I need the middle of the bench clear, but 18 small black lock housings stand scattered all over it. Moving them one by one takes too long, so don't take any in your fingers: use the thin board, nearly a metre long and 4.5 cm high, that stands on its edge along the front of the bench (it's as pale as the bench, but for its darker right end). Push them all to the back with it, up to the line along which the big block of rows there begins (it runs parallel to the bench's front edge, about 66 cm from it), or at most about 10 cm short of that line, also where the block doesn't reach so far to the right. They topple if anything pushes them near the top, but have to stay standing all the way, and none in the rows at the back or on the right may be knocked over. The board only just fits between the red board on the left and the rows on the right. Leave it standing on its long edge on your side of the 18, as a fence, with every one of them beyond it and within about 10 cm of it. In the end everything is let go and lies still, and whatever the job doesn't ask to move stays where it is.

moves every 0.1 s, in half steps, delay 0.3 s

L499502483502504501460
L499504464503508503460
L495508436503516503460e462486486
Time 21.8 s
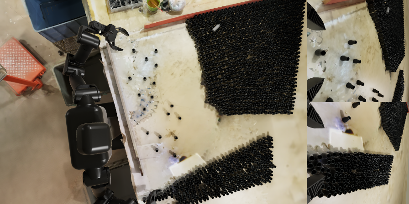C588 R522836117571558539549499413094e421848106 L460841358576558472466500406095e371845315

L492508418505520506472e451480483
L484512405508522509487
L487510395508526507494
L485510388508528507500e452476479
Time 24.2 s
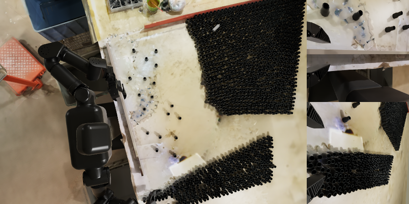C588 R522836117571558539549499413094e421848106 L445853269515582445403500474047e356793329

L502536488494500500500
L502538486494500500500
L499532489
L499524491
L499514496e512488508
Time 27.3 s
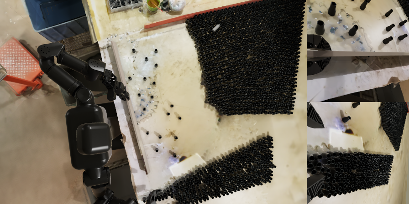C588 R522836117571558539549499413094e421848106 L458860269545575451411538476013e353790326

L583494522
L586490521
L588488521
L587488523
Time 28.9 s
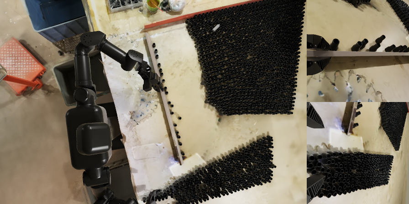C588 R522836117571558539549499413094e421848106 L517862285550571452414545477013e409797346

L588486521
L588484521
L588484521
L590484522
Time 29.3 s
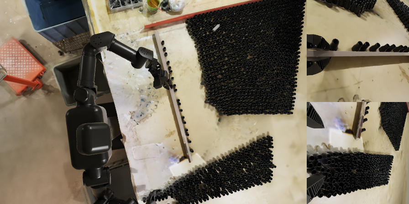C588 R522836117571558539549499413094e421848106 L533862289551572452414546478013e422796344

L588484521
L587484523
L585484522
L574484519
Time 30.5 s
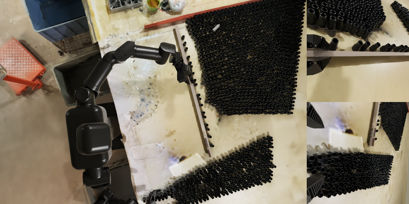C588 R522836117571558539549499413094e421848106 L566862297547573451412542478013e454800327

L499494496491500529490
L506496500493500523490
L514496502495498515490
L511496504496496505490
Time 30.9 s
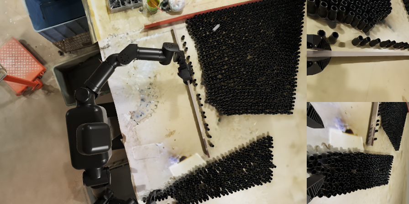C588 R522836117571558539549499413094e421848106 L562862296531579447405521476013e459799322

L510496503
L505496504
L505496504
L505496504
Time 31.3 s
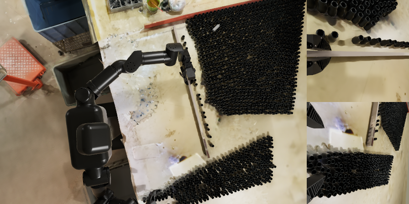C588 R522836117571558539549499413094e421848106 L563862296523580444404510475013e466801313

L505496504
L504496501
L504496501
hold
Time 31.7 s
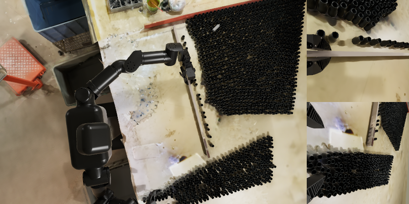C588 R522836117571558539549499413094e421848106 L563862296523580444404510475013e466801313

hold
L501498496
L501498496
L501498496
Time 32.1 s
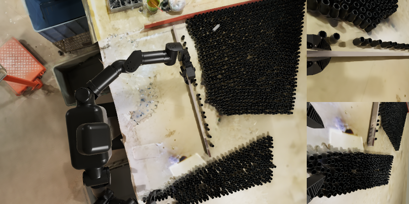C588 R522836117571558539549499413094e421848106 L564862297524580444404510474013e466801313

L501498496
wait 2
L501498498500500500515
L500498500500500500515
L499500502500500500513
L497508503501500503506
L497508503
L497506501
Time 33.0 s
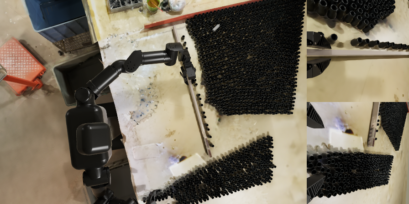C588 R522836117571558539549499413094e421848106 L564860296524579444404511474023e466801313

L497506503
L497504503
L495492511
L493478517
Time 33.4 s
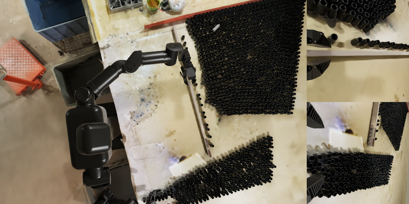C588 R522836117571558539549499413094e421848106 L564861296524579444404511474027e467801312

L485458527501500496500
L480446531502500494500
L459434531505502485500
L442426524506502475500
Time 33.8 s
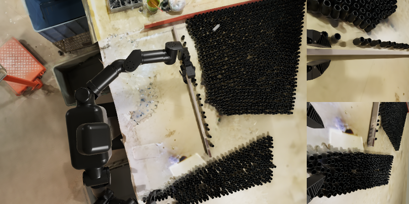C588 R522836117571558539549499413094e421848106 L562859299523579444404510474027e464799316

L420432508506504475500
L409442488505504476500
L405452476503504482500
L403456474502504488500
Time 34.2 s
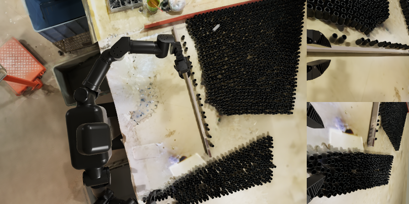C588 R522836117571558539549499413094e421848106 L553847306533578447406523474027e448792332

L424466474502504492500
L443472480
L473482487
L493490496
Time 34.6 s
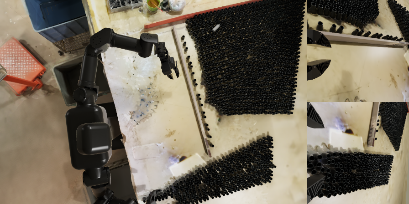C588 R522836117571558539549499413094e421848106 L535839303541576449409533476027e425790343

L503496499
L503496499
L502496501
L502496501
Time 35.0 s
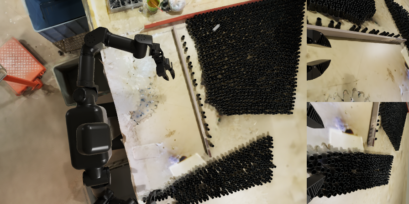C588 R522836117571558539549499413094e421848106 L529837301541575449409534477027e419790345

L502496501
L502496501
hold
hold
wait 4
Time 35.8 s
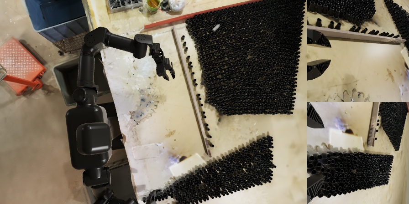C588 R522836117571558539549499413094e421848106 L529836301541575449409534477027e419790345

hold
hold
hold
hold
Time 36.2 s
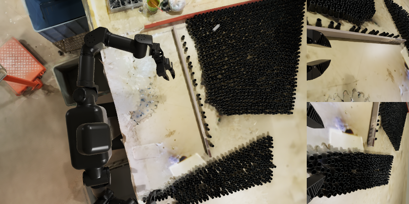C588 R522836117571558539549499413094e421848106 L530836301541575449409534477027e419790345

hold
hold
hold
hold
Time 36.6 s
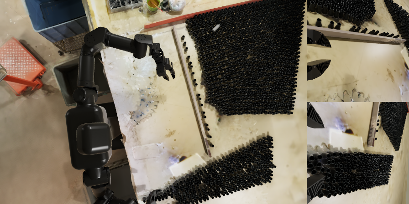C588 R522836117571558539549499413094e421848106 L530836301541575449409534477027e419790345

done
